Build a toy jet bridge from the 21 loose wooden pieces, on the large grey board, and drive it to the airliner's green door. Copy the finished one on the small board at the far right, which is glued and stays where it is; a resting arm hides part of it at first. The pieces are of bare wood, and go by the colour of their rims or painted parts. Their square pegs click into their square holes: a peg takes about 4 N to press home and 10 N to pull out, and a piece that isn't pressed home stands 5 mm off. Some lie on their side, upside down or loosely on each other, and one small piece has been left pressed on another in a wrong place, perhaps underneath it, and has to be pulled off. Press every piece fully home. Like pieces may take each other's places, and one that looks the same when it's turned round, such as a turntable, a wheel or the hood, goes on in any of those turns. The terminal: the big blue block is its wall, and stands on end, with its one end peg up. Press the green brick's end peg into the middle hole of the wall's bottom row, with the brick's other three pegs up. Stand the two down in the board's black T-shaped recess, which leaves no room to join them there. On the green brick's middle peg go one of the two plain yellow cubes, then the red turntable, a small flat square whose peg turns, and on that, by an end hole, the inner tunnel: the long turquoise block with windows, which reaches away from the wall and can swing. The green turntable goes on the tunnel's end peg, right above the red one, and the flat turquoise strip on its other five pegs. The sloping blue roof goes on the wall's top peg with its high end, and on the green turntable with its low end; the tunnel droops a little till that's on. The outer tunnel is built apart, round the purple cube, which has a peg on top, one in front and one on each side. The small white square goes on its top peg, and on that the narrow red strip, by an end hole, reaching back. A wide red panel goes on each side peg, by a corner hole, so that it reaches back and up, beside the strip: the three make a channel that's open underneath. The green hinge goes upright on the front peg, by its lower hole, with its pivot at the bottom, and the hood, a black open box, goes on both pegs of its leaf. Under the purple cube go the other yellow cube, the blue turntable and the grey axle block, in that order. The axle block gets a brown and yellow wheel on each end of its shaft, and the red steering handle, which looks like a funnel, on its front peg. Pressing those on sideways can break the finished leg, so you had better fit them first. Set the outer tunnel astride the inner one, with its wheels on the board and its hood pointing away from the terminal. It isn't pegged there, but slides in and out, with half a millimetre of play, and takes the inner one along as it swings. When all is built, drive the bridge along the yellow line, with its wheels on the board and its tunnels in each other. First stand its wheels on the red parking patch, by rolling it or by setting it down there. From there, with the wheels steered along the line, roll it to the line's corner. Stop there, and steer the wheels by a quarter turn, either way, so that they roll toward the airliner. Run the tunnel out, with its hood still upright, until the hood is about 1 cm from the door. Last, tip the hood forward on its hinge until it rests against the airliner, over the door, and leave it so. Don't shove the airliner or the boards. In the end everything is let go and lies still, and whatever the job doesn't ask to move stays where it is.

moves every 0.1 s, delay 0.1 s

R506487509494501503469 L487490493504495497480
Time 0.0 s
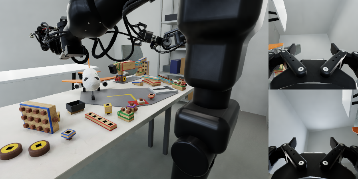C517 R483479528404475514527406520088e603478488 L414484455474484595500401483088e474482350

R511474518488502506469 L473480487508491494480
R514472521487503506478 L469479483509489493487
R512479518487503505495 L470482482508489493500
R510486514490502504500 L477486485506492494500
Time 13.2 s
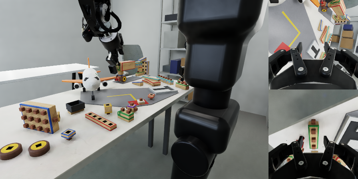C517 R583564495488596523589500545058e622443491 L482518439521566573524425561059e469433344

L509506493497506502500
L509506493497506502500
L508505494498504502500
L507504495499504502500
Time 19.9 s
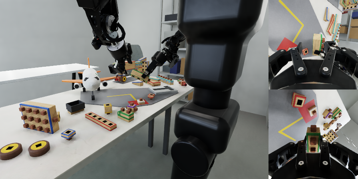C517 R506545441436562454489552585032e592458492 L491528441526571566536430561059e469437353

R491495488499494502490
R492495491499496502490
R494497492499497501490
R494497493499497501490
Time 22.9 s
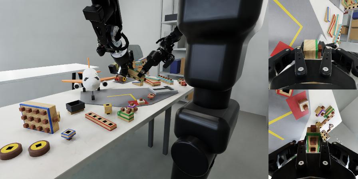C517 R501543434439558446478553582032e587460491 L493535448526570566536429561044e469444362

hold
hold
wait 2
R499500500500500500520
R499499500500500500520
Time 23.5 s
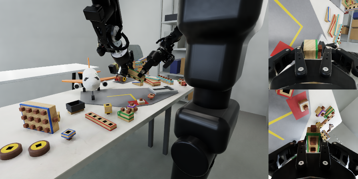C517 R501543434439558446478553582033e588459491 L493535448526571566536430562044e470443362

R508490508499500501517
R518483517
R516486519
R508486512495506502500
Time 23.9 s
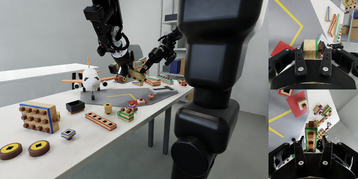C517 R505537438438556445477554581050e592457492 L493536448526571565536430562044e469443362

R503482506490511505500
R502483505490512505500 L495488491501498497490
R502487505491511503500 L490477482501497494490
R501490505493509502500 L487476482501496495490
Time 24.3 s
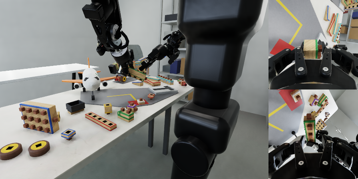C517 R504528439426542448484564575050e600457494 L492530444529569566531428562044e469440356

R501492505494508502500 L487475483501495495490
R500491505494509503500 L488473480501494493490
R500491505493509502500 L486471479501493492490
R502495503496506501500 L490481486500496495490
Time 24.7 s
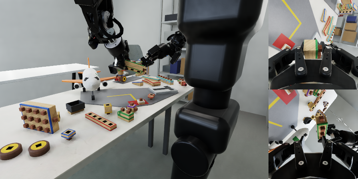C517 R503523441419535453489570571050e604458494 L488521437531566569520425563044e468435346

R501494504496507501500 L491480488500495494490
R500490505493510502500 L491474484500492490490
R501491505493509502500 L489475485501492491490
R496494504494509501500 L491477487501491489490
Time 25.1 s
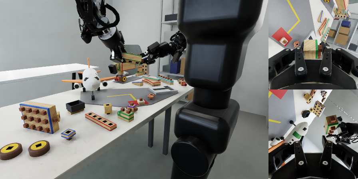C517 R501518443412528461495575566050e606460494 L485511431533561572502423564044e470431335

R490495504494510501500 L494477488500489486490
R493497499496506500500 L494479491500489485490
R499502498 L495482494500489485490
R501502499 L496487496499489486490
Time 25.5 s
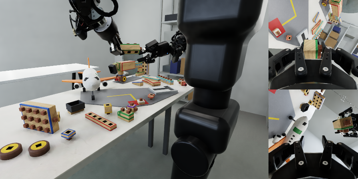C517 R499516443409525467499578563050e607461493 L483505428534555576479426563044e472429328

R501502500 L497489497499489486490
R501502500 L497491498499489485490
R501502500 L496493498498489485490
R501502500 L496496499498489485490
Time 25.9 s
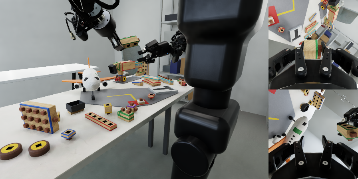C517 R499516443409525467499578563050e607461493 L481501426532550580453435559044e473429325

L495497500498489485490e500505493
L495502500498489485490e499507495
L495504502498489485490
L498510504498489484490
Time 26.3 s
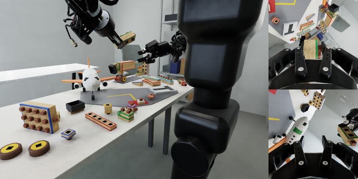C517 R499516443409526467499578562050e607461493 L479501427529545585431449551044e472431324

L501514507498489485490
L505523512498489485490
L510529517498490484490
L515533518498493487490
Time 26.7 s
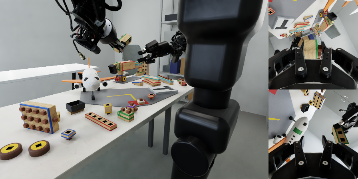C517 R499516443409526467499578562050e607461493 L480511432523540588413469537044e469437331

L516532518498495490490
L515528517498496492490
L512520512499497495490
L510516510500498496490
